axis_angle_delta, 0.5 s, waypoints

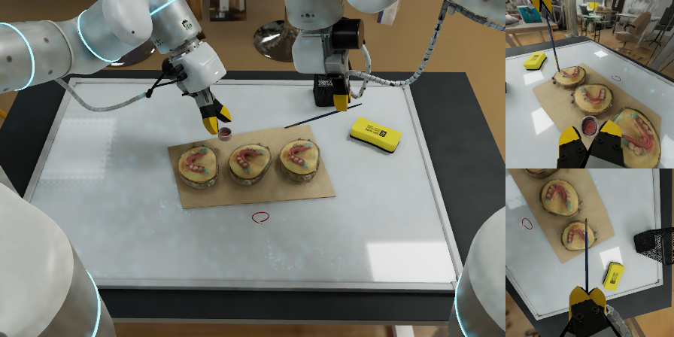R 766 -176 177, -7 -19 -98, 94 -34 -1, 3. L 814 70 74, -42 -49 -76, -76 65 0, 30. Camera 62 29 838, 64 -2 -77, -3 -100 0

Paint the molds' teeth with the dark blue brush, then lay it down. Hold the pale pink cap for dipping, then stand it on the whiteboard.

right position: 0.0 0.0 0.0; rotation: 1.00 -0.04 0.00 0.1; gripper: 0.0
left position: 0.8 -11.6 0.0; rotation: -0.39 0.92 -0.03 0.1; gripper: 0.0
